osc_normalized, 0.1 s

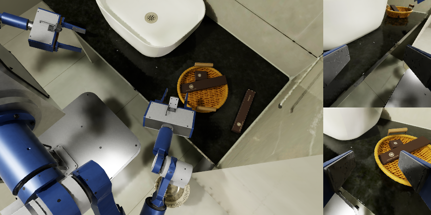R 458 -291 111, 73 44 -51, 52 -85 1, 68. L 362 173 82, 61 -68 -42, -74 -67 0, 86. Base. Camera 217 -458 820, 23 23 -95, 71 -70 0

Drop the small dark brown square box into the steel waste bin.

[0.091, -0.005, 0.001, -0.090, 0.086, 0.048, -0.54, 0.000, 0.000, 0.000, 0.000, 0.000, 0.000, -1.00, 0.000, 0.000, 0.000]
